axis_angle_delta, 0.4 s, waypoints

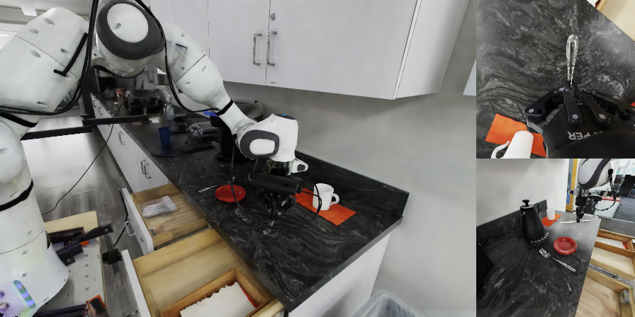R 645 -79 249, -2 -1 -100, -53 84 0, 11. Camera 176 -563 725, 51 78 -37, 84 -54 2

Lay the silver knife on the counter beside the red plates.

position: -3.2 10.5 0.6; rotation: 0.01 -0.04 -1.00 23.4; gripper: 0.0
